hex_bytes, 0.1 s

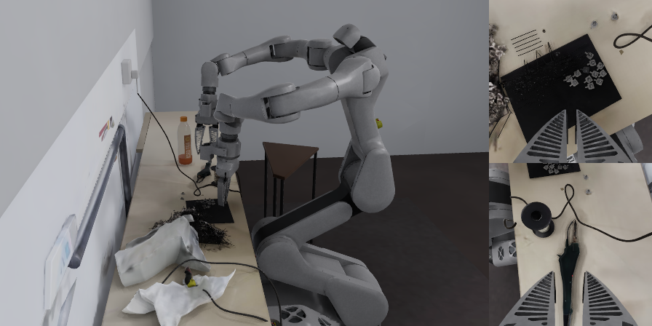R -162 720 2114, -7 97 -22, -100 -5 7, 49. L -78 776 1736, -10 99 8, 32 -5 95, 13. Camera 816, 0 34 94, 100 0 0

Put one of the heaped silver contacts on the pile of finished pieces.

80A8107EE7F48037FC94682386F80880C7C87BDDFF
